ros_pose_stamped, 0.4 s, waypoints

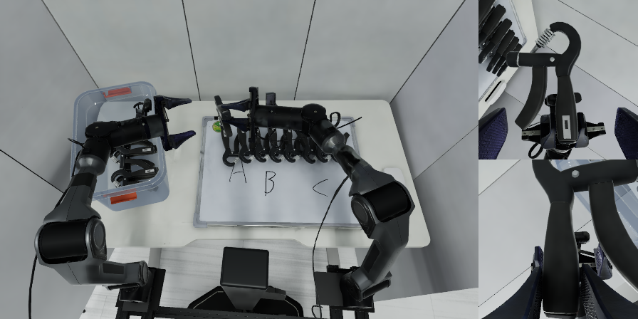R 386 57 337, 20 97 -15, -60 0 -80, 29. L 377 163 327, 49 -83 -27, 55 6 83, 84. Camera -89 6 961, 47 2 -88, 3 -100 -1
right_pose: {position: {x: 0.3859, y: 0.0568, z: 0.3372}, orientation: {x: -0.695, y: 0.305, z: 0.136, w: 0.637}}
right_gripper: {position: 0.0291}
left_pose: {position: {x: 0.3771, y: 0.1627, z: 0.3266}, orientation: {x: 0.686, y: 0.404, z: 0.003, w: 0.606}}
left_gripper: {position: 0.0835}

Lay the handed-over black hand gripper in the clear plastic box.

right_pose: {position: {x: 0.3840, y: 0.0549, z: 0.3551}, orientation: {x: -0.684, y: 0.294, z: 0.133, w: 0.654}}
right_gripper: {position: 0.0000}
left_pose: {position: {x: 0.3742, y: 0.1589, z: 0.3314}, orientation: {x: 0.679, y: 0.396, z: 0.001, w: 0.618}}
left_gripper: {position: 0.0838}
